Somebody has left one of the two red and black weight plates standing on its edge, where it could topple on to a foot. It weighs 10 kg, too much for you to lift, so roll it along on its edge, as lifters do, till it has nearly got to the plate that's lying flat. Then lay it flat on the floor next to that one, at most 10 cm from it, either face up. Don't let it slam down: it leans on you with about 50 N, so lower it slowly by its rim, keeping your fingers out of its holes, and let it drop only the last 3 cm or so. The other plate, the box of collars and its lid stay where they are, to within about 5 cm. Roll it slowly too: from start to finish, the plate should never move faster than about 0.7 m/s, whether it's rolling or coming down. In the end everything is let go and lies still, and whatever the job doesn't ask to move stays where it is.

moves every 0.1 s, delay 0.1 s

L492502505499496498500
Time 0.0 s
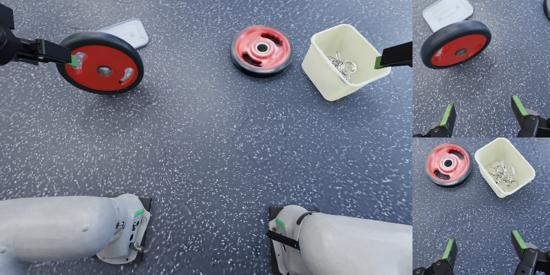C571 R595577319504586551600499493087e567538169 L412582330502588547600501493087e420537180

L484503510497493497500
L474505518496490495500
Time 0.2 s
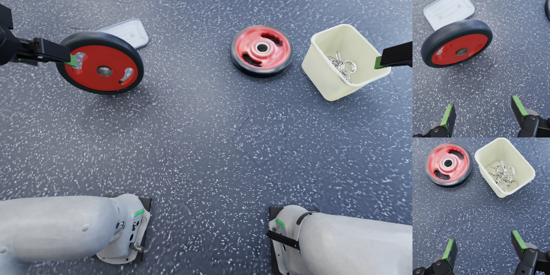C571 R595577319504586551600499493087e567538169 L410582331502589546600499496087e421535181

L472505521495487494500
L477504517496490495500
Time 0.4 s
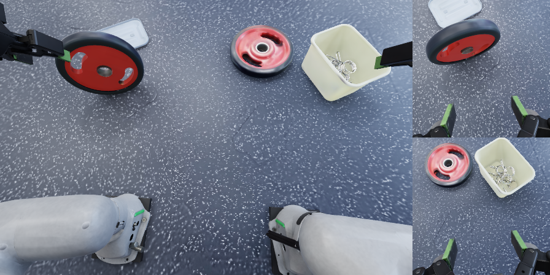C571 R595577319504586551600499493087e567538169 L404583334502590544600495505087e422530187

L478504516496490495500
L475505517496487493500
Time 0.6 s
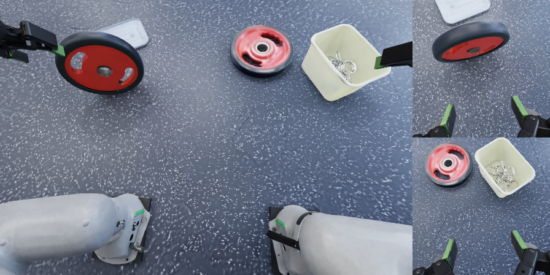C571 R595577319504586551600499493087e567538169 L400585338502591541599492513087e423525194

L478505515496490495500
L480504517495489495500
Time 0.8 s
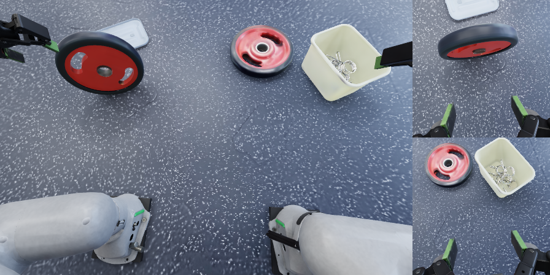C571 R595577319504586551600499493087e567538169 L394586341503592538597488523087e422521199

L478505517495486494500
L481505513496491496500
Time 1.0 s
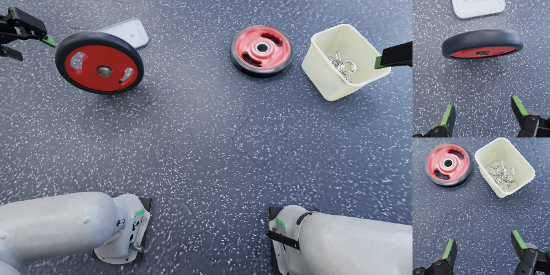C571 R595577319504586551600499493087e567538169 L390587344503594535594485532087e422518206

L483505515496490495500
L481504514495486493500
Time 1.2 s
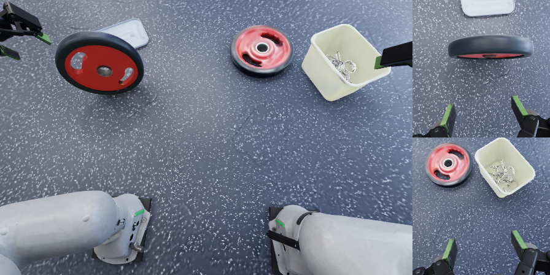C571 R595577319504586551600499493087e567538169 L386589347504594533590483539087e421515213

L473509518493484492500
L476509521493484492500
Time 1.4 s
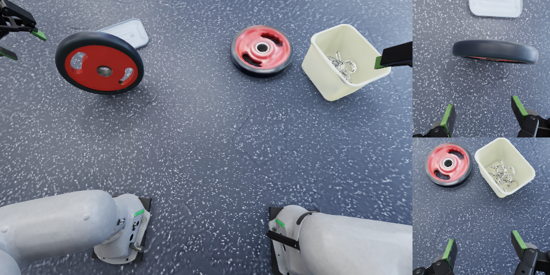C571 R595577319504586551600499493087e567538169 L381590350505596529584480550087e420513219

L480507518494484492500
L480506515494484492500
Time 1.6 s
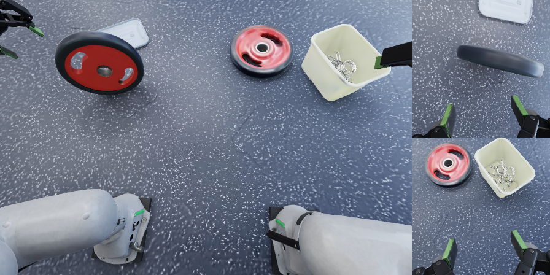C571 R595577319504586551600499493087e567538169 L377592354507596525576478561087e419511228

L481508515493484492500
L483509515493484492500
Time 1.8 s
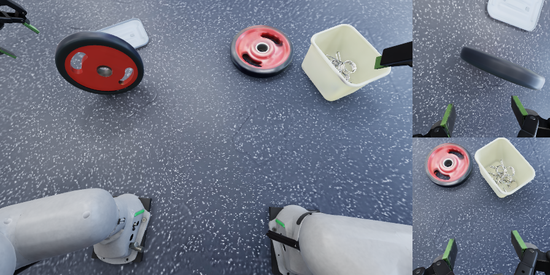C571 R595577319504586551600499493087e567538169 L372594357510597522566477571087e417510235

L485508514494484492500
L486507512494483492500
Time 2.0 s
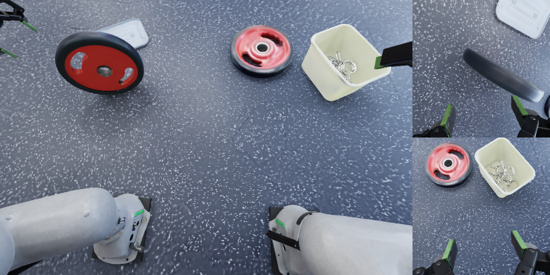C571 R595577319504586551600499493087e567538169 L369596360513597518555477580087e415510242

L488508511494483492500
L489508512493484492500
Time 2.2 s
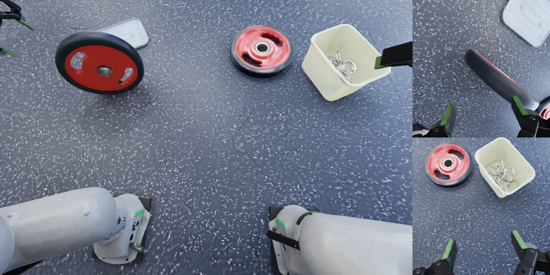C571 R595577319504586551600499493087e567538169 L366598362517597516543478588087e413510248

L491509511494484492500
L492508510494484492500
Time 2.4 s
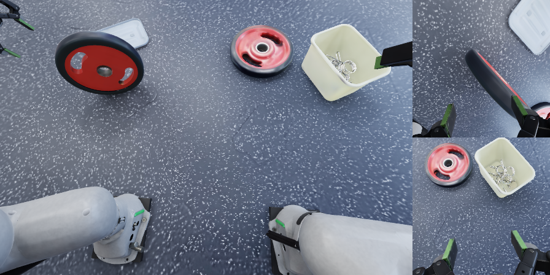C571 R595577319504586551600499493087e567538169 L364600364520597514530480593087e411511254

L494508508494484491500
L496509508494484491500
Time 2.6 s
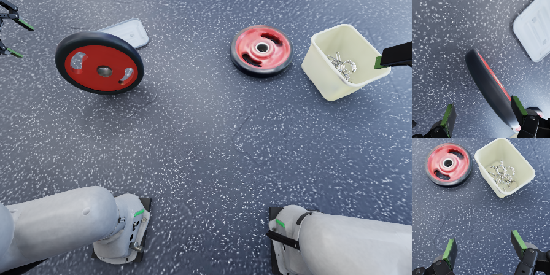C571 R595577319504586551600499493087e567538169 L362602366525596512517483597087e409512258

L497509508494484492500
L499508506494485493500
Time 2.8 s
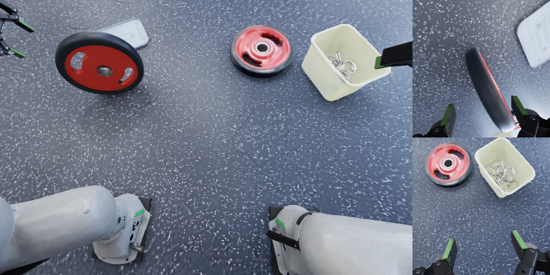C571 R595577319504586551600499493087e567538169 L362604367529595511504487599087e408513262

L500504503496491495500
L500504503497493496500
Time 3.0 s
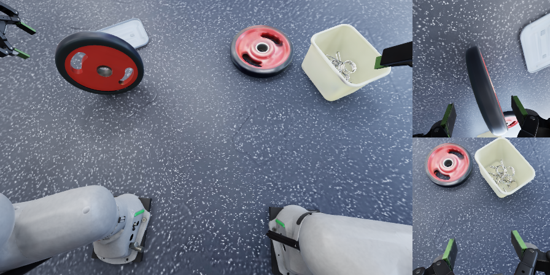C571 R595577319504586551600499493087e567538169 L361606368532594510494491599087e407514265

L501505502497490495500
L501507503496489495500
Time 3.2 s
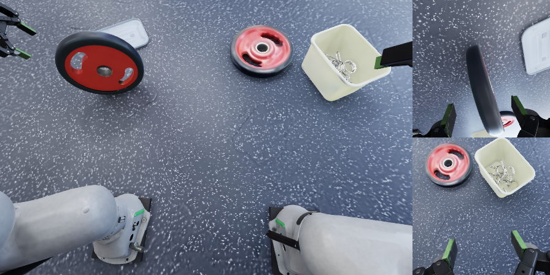C571 R595577319504586551600499493087e567538169 L362607368535593510487494599087e406515266

L501504502498494497500
L502502503498495497500
